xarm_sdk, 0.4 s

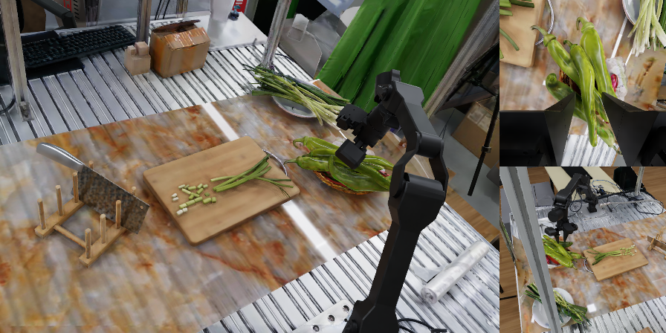R 384 -327 136, 26 -18 -95, 31 -92 26, 40. Camera -28 479 804, 48 -53 -69, -55 -80 23
arm.set_servo_cartesian([383.9, -327.3, 135.6, 164.7, -10.5, 21.5])
arm.set_gripper_position(392)

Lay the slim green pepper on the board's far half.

arm.set_servo_cartesian([394.4, -334.8, 107.3, 164.4, -10.6, 21.9])
